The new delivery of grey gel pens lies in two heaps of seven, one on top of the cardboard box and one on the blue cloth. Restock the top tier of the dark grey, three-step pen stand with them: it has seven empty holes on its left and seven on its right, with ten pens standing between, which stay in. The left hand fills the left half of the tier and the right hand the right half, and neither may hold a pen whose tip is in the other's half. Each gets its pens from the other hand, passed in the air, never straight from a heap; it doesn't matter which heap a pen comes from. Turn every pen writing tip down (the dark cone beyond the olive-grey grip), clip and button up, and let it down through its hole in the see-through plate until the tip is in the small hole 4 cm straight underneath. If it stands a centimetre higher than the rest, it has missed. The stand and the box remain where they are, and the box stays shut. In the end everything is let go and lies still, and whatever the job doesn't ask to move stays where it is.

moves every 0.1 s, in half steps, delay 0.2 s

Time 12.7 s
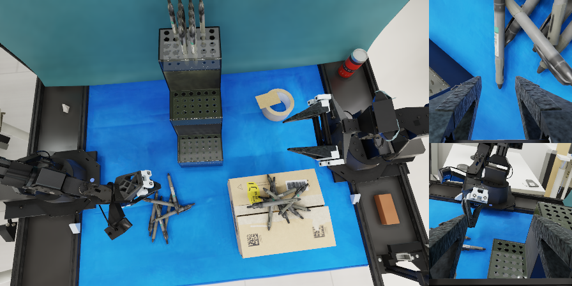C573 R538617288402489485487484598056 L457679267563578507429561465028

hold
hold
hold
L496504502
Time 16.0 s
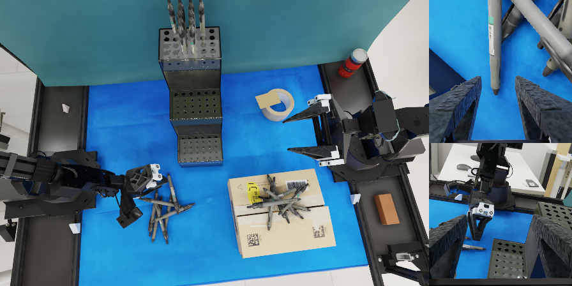C573 R538617288402489485487484598056 L460687272563578506429560464028

L515506506
L520504504
L520504502
L522502505
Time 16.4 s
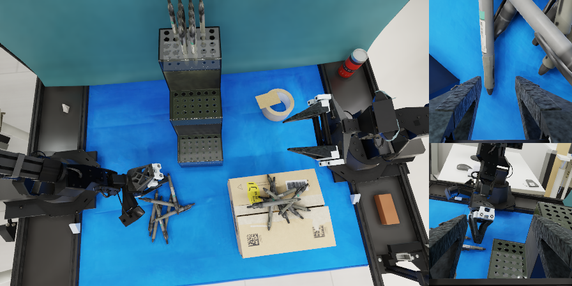C573 R538617288402489485487484598056 L460690273561579507427559464028

L500500500500500500500
L500500500
hold
hold
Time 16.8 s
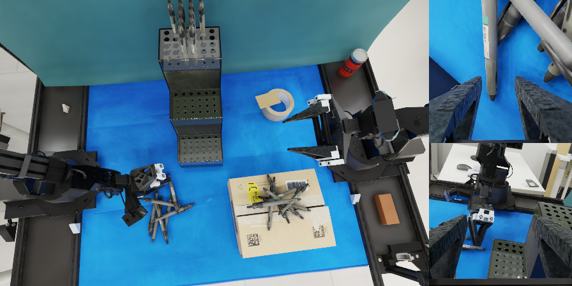C573 R538617288402489485487484598056 L461691274562579507428560464028

hold
hold
L504494500500502496500
L506488503
L504486502
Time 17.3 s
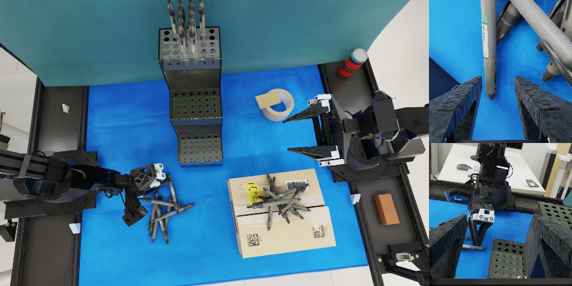C573 R538617288402489485487484598056 L461691273561579507428559464027

L508490503
L510494503
L514500504
L518504504
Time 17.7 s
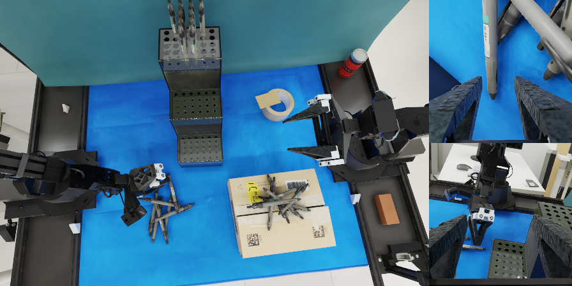C573 R538617288402489485487484598056 L461690273561579506427559465027

L518502504
L500500500500500500500
L500500500
hold
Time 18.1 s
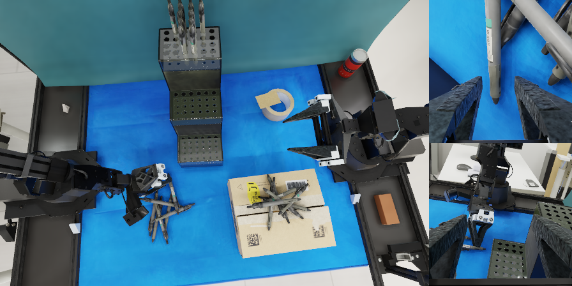C573 R538617288402489485487484598056 L462691274562578506428560465027

L500498498
L502496498
L502496498
L502496496
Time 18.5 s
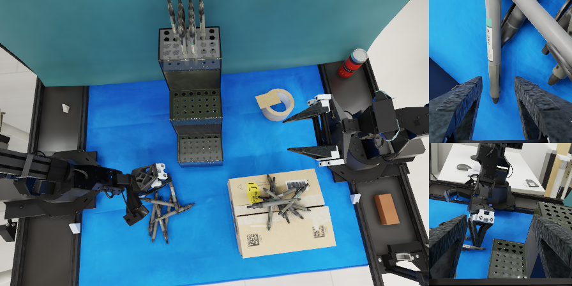C573 R538617288402489485487484598056 L462691274562579506428559464027

L502496498
L502492498500502496500
L502486498501502494500
L504490498
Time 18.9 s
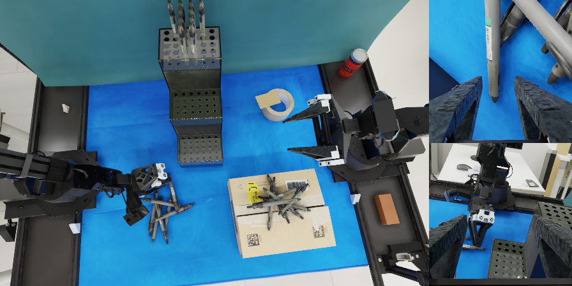C573 R538617288402489485487484598056 L462691274561579506427559464027

L506494501
L506504501
L510506501
L514508502
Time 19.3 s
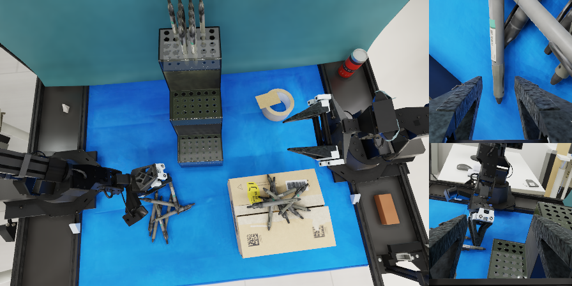C573 R538617288402489485487484598056 L462690273562578506428560465027

L516508502
L500500500
L500500500500500500500
hold
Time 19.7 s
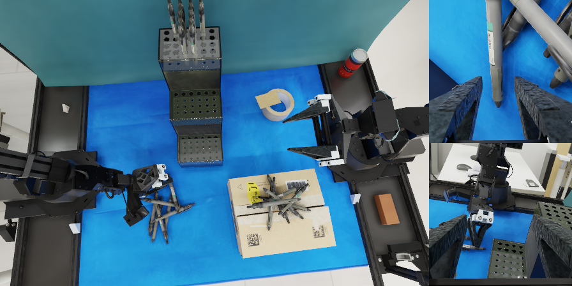C573 R538617288402489485487484598056 L463691273562578505428560466027

hold
hold
L504498502500498498473
L505498505500496498473
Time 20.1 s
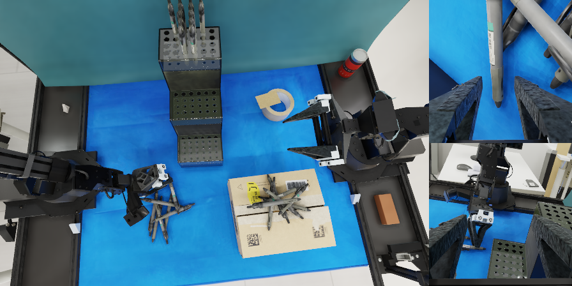C573 R538617288402489485487484598056 L463691273562578505428560466027

L500486504500498498486
L496476502500500498492
L494466499500500498492
L492462501500498498492
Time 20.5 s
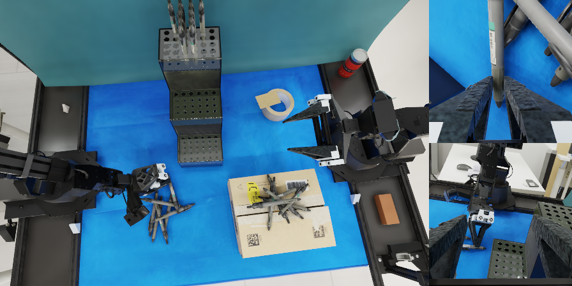C573 R538617288402489485487484598056 L463690273562578506428560465009

L492476501
L494490499496496500492
L496498500
hold
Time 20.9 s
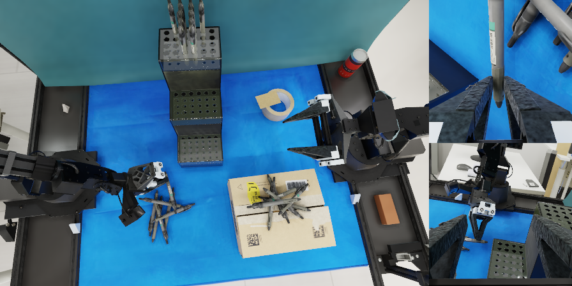C573 R538617288402489485487484598056 L462685274562578506428560466009

hold
hold
hold
hold
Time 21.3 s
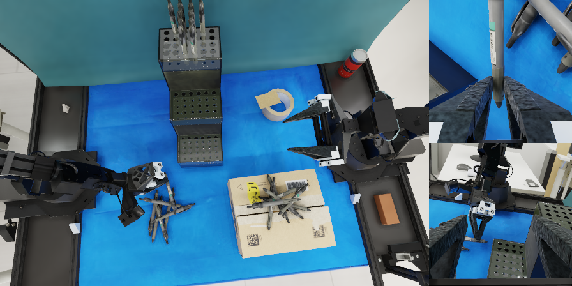C573 R538617288402489485487484598056 L462685273562578506428560466009

hold
R495506491499496494500 L500488502
R490510481497492488500 L500474500
R482518466494488479500 L502464500498496496492
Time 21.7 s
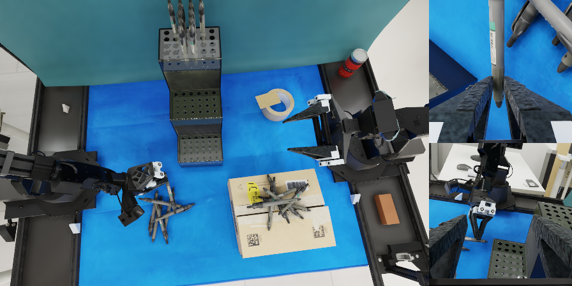C573 R538618288402489485487484598056 L461685274562578506428560465008

R485508472496490485500 L506462499495494495492
R492500481499494494500 L506468497494494499492
R486504478497492488500 L510466497494492499492
R488502480497492490500 L513462495492492499492
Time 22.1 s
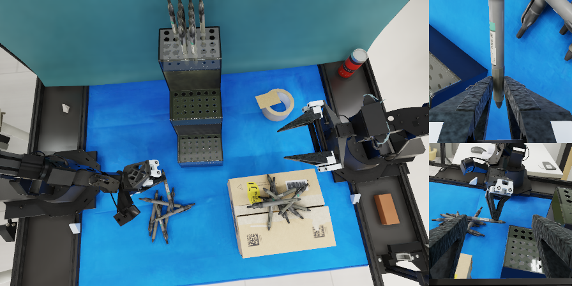C573 R536621285402499480481488597056 L461680275563577507428562468008

R492498485501494494500 L513462489490492499492
R495496489500496496500 L514464487488494497492
R487508476498494482494 L529452491483486492492
R478522461496492469494 L542438499481480488492
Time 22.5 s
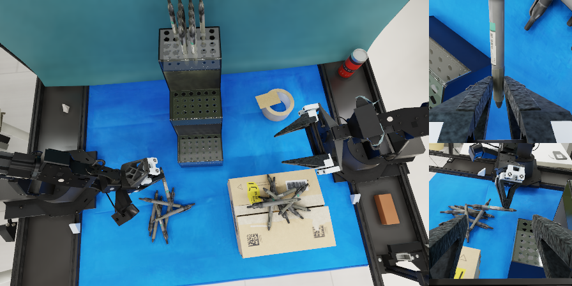C573 R535623282403505477477490597056 L460676275562578509428561466008

R475532459496494461495 L554430504478474483492
R474532463497498459500 L555430509478472481492
R473530477499508460500 L555430510478472481492
R472522483500514462500 L553428510478474481492
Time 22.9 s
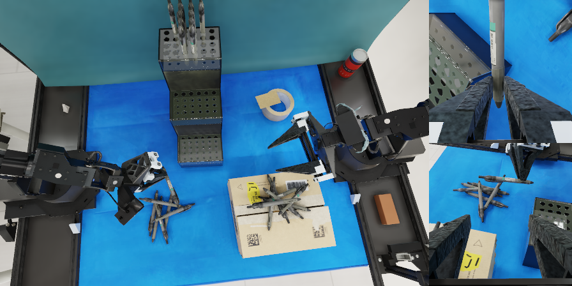C573 R531629277406523474473497596050 L465668276564576509436560451008

R468512496508522469495 L551428510478474481492
R463506504515528476495 L551424512476474481492
R460488515516534486495 L551420510476476479492
R459476519515536492500 L549418512476474479492
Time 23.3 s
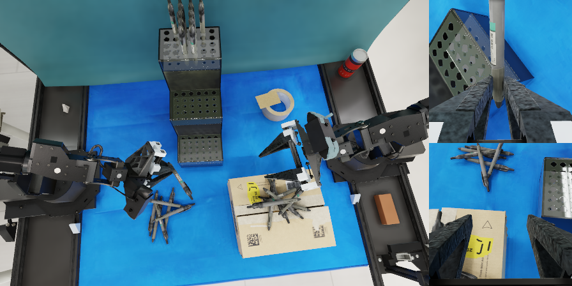C573 R527635275413547483484506598046 L472658278568572511451556434008

R459464519512538501500 L547416510474476479492
R461454520509540507500 L545414509474478479492
R462442518508540517500 L541412511474478479492
R464436514508538521500 L539412511474478479492
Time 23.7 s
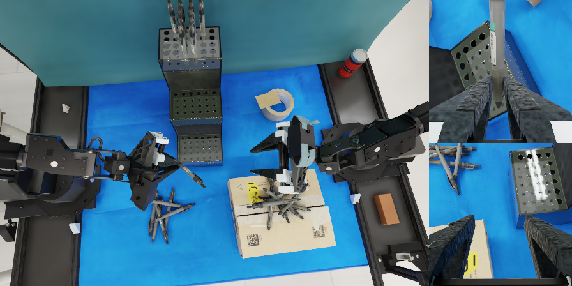C573 R520634279416553506508501600043 L478648280572568512467549419008

R467428510507536527494 L537408508475478477492
R471424507504534531494 L537404508475480477492
R475420503504530535495 L534406506475482477492
R480416502502530538500 L531402508473482477492
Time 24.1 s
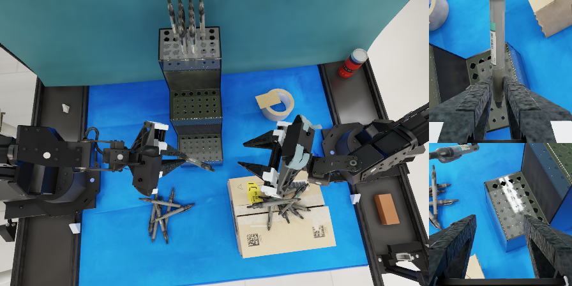C573 R514628281415546526529501596040 L482638281576564512482538409008

R484414496499526540500 L529402507473482477492
R487414492499524540500 L527398507473482477492
R493414489499522542495 L523396507473484477492
R497412488499520544495 L520394504471484476492
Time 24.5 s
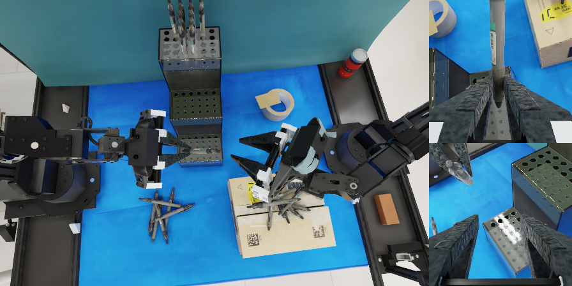C573 R510616281414528544548511587036 L486624283580558511498521402008

R502412484497518546500 L529406507477488477492
R506414483494516548500 L541420507482492480492
R506430483496510536500 L542448505491496487492
R507450491499506524500 L534468504497498492492
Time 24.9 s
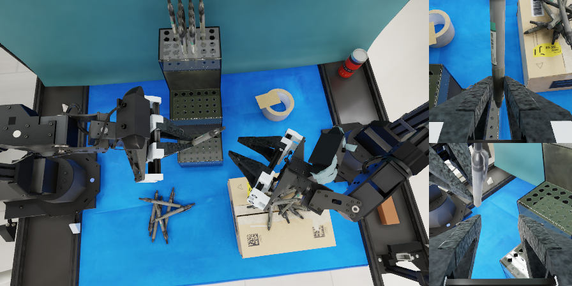C573 R509606280416511553554523581032 L488612283584553509508505400008

R509458495500504518500 L530476503501500492492
R509462495498504516500 L528476505501500492492
R509468495498502514500 L520478502501500492492
R506474497501500510500 L516476502503500492492
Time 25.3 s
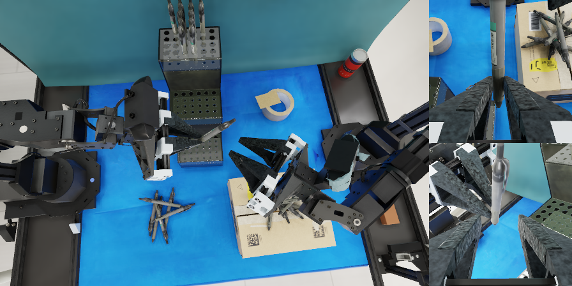C573 R509599278418500558554534577032 L493609284585551509510500401008

R506476499501500506500 L512474501503500492492
R506476499 L512474501503500492492
R506478499 L512476499503502492492
R508478501 L510478499503502492492
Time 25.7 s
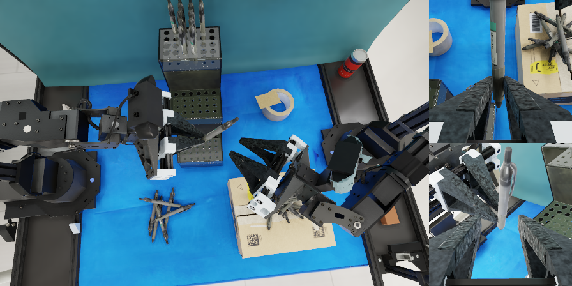C573 R509598277419498558554535577032 L494609284585551509511500401008

R506480501 L508482499503502494492
R506486503 L506488499
R504488502 L504494500
R502492500
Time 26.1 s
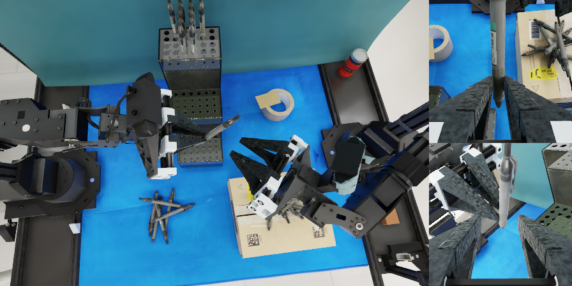C573 R509597277419497558554536576032 L495606285587549509511500401008

R504496502
hold
hold
hold
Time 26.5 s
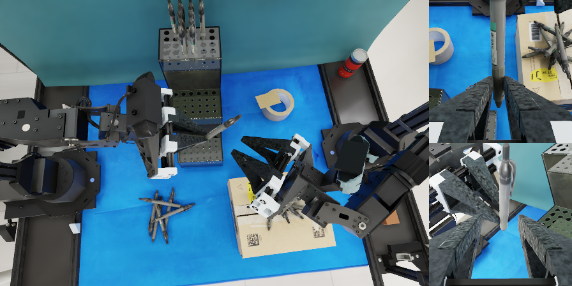C573 R510596277419496558553536576032 L495606285587549509510501401008

hold
R494504503
R487508511
R473516521
R464522530
R466524530
R469522525502502498500
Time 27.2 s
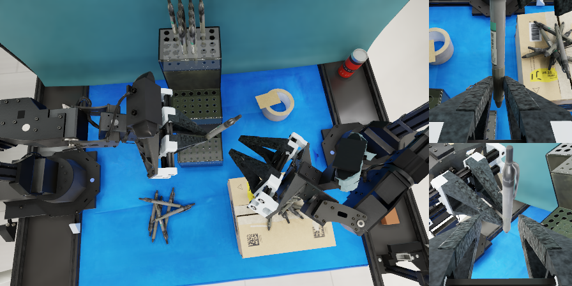C573 R508596278418496557552537577032 L495606285587549509510501401008

R472518519
R474516519
R476514517
R478510518
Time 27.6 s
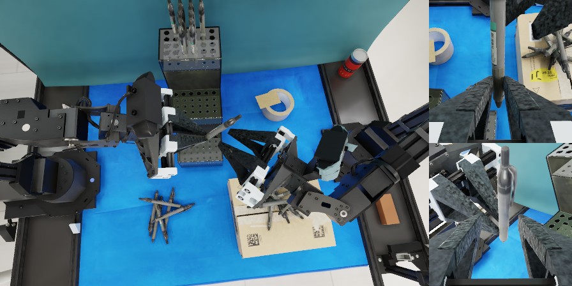C573 R504597281418496557552536577032 L495606285587549509510501401008

R482510512
R484508514
R482508514
R482510516
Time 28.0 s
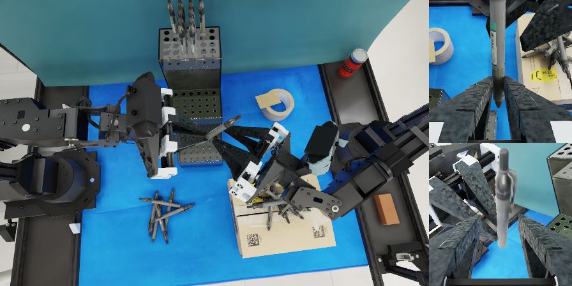C573 R502598283418496557552536578032 L495606285587549509510501401008

R484508512
R489506509
R491510507
R493510507
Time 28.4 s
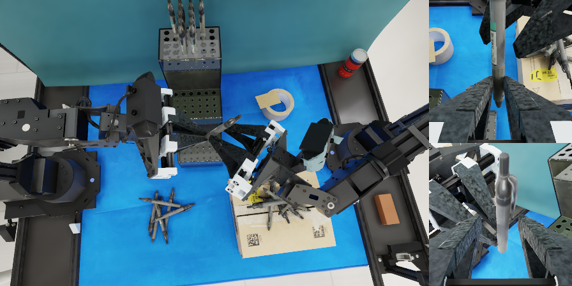C573 R500598284418496557552536578032 L495606285587549509510501401008

R493510507
R493510507
R495506507
R498502504
hold
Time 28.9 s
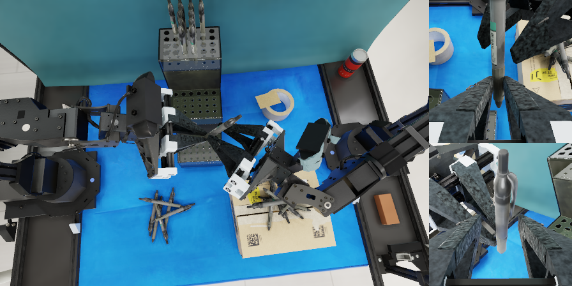C573 R499598285418496558553536577032 L495606285587549509510501401008

hold
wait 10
R500500500500500500468
R500500500500500500468
R500500500500500500483
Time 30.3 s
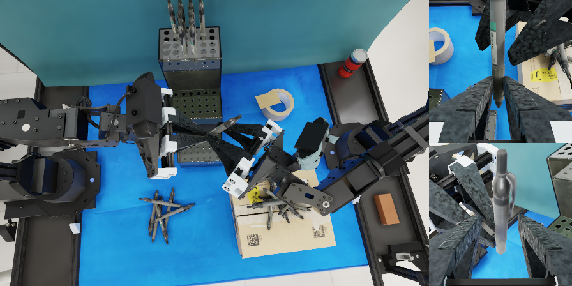C573 R499599285418496558553536577024 L495606285587549509510501401008

R498500502502500500492
R500500500500500498492
R500500500500500498492
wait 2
L500500500498500500516
L500500500498500500516
L500498502500500500512
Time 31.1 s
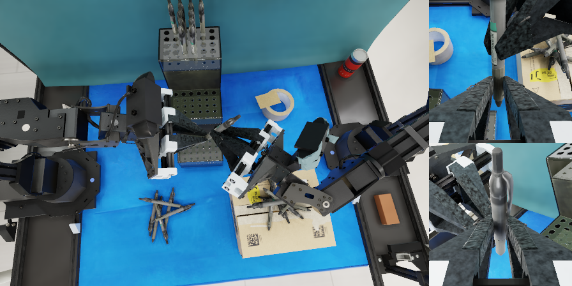C573 R499599285419496558553536577008 L495606284587549509510500401009

hold
hold
hold
hold
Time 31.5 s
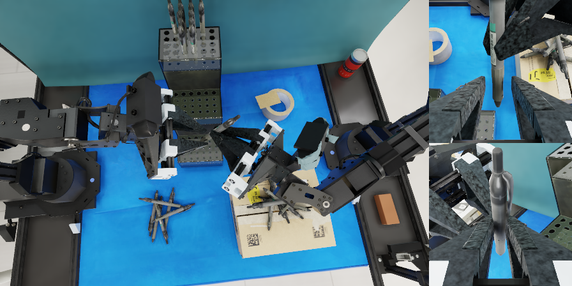C573 R499599285419497558553536577008 L495606284587549509510500401022

L486492500
L472486497
R501500508500502498492 L459492491495498505500
R500498516500504496492 L452508484493498511500
R500496530501506490492 L465546476487500523500
R501490540499508488492 L478574467484500530500
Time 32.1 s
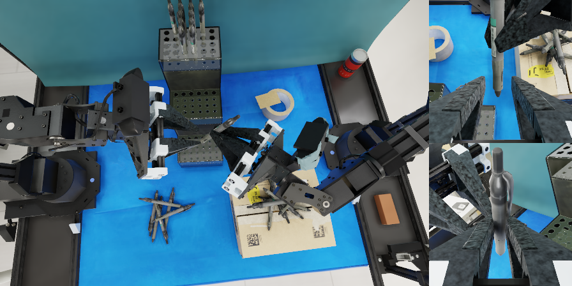C573 R499599285419497558554535577008 L491603284586550509511499401022

R504486539499506492492 L489574471485500528500
R507482541497506492492 L490582469484500530500
R509482541497508490492 L488588466484498532500
R508484537497506492492 L488580468486498531500
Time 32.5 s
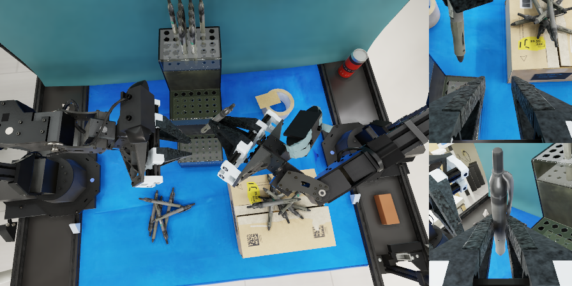C573 R498599291421503561559529575008 L487612280579562505511493401022

R509484539497506492492 L486580466488500531500
R509480543497506490492 L482584466486498533500
R508484537497504490492 L483576470488498531500
R511480540495504489492 L482578468488498533500
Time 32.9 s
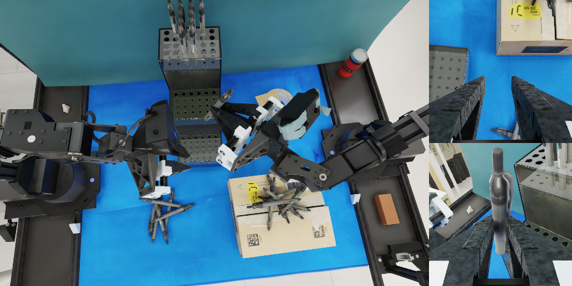C573 R499598297424509565565524573008 L486623275567574500514488402022

R513478544495504487492 L478582465488496535500
R512480538497504492492 L480570467491496529500
R513480542495504491492 L478572467492496531500
R515476544495502487492 L476580465492496537500
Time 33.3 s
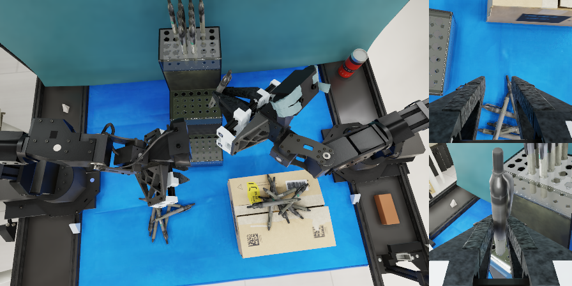C573 R500596303427515566568519571008 L484634271555583496518484403022

R512478536495500491492 L479566471492496531500
R515476540495500491492 L477564469492496531500
R517472542497498490492 L478566465492494535500
R514474534497498492492 L481552472495496528500
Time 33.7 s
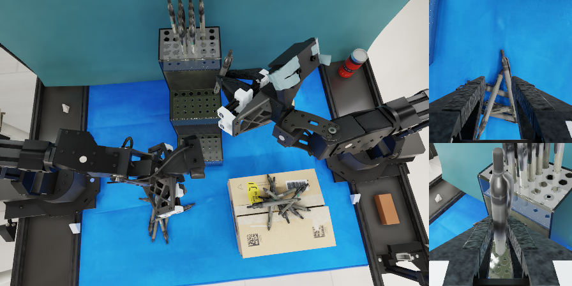C573 R502594311430523567571513570008 L480647265537593493524483404022

R516472536495498493492 L481552470495496530500
R518468536495496491492 L480560465496494536500
R515472530496496496492 L483546474497494528500
R519468530496494496492 L483544472497496528500
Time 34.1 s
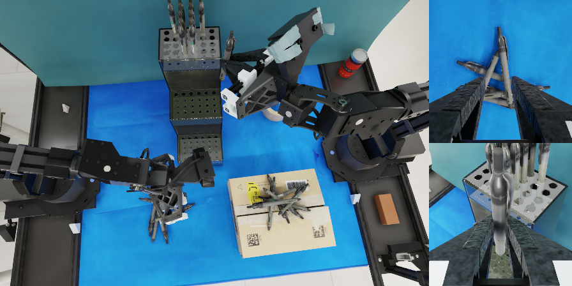C573 R504590317431529566570507571008 L477657261519598491530485406022

R519466528499492494492 L481546472498494532500
R515468524 L482540478499494528500
R513472528498496500492 L483532476501496526500
R509478529 L482530480501496524500
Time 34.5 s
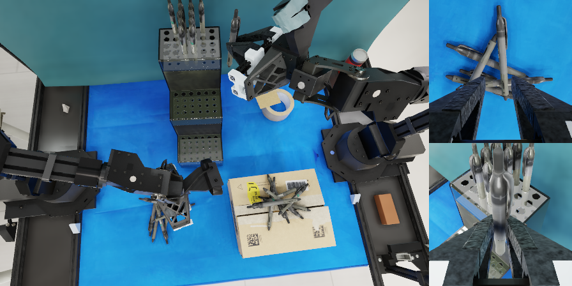C573 R506586323431533564569503573008 L475666256501599489535490407022

R510478533498496502492 L484528480501496524500
R511480529 L486522482500496520500
R505484523 L487516486500498514500
R504488519498498502492 L489510489501498510500
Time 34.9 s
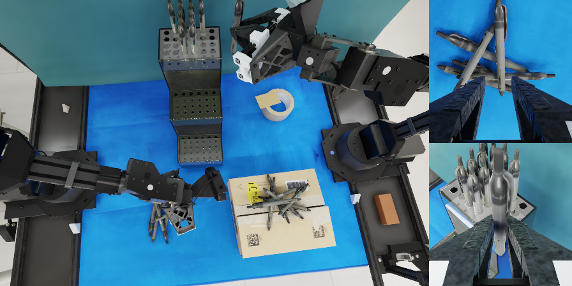C573 R508584327430534563567502574008 L473671254489599490538494408022

R502490516 L489508491501498510500
R502492516 L491506491501498508500
R500492518 L489506491501498508500
R500494514 L491504491501498508500
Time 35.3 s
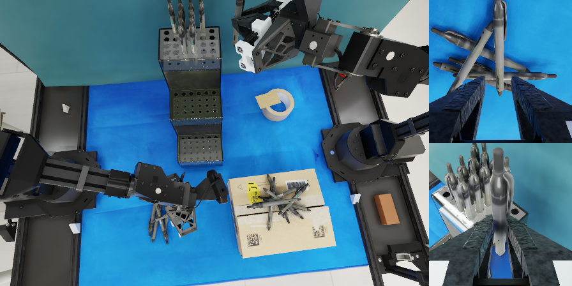C573 R508582331430535562567501575008 L472674252482598490539497408022

R501492510 L491502493501498506500
R500492504 L493498493
R500494500 L495496495
R500494500 L495498495
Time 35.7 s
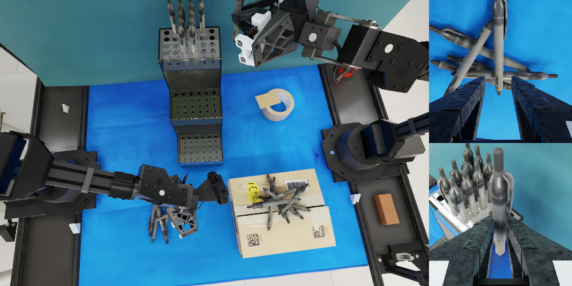C573 R508582334430535562567501574008 L471675252479597490540499408022

R500494500 L495496495
R500494500 L496496498
R500496498 L496498498
R502496500
